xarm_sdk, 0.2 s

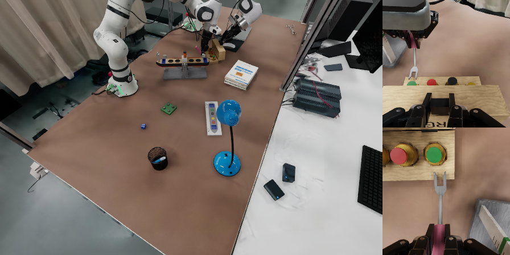R 324 10 92, -16 -18 -97, 65 -76 3, 18. L 408 178 121, -61 -48 -63, -63 78 1, 27. Camera 856 -1152 849, -28 52 -81, 88 47 -1
right.set_servo_cartesian([323.6, 10.1, 92.1, 178.0, 13.5, 40.2])
right.set_gripper_position(174)
left.set_servo_cartesian([407.8, 177.6, 121.3, 179.1, -50.9, -140.4])
left.set_gripper_position(263)

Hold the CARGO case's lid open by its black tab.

right.set_servo_cartesian([324.3, 16.2, 90.2, 180.0, 12.6, 40.3])
right.set_gripper_position(0)
left.set_servo_cartesian([409.7, 176.5, 121.9, 179.4, -50.7, -140.4])
left.set_gripper_position(0)
